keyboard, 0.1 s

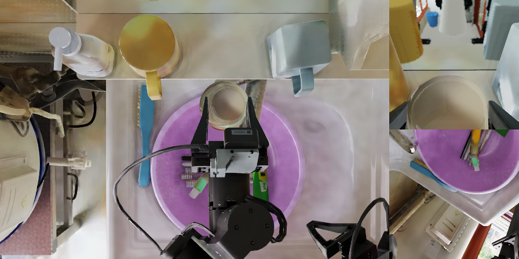R 183 852 -196, -52 79 33, 24 51 -82, 91. L 34 770 23, -1 21 98, 100 2 1, 57. Camera 1137, -2 100 -1, 100 2 0

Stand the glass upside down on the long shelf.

L> d2 r1 w16 x17
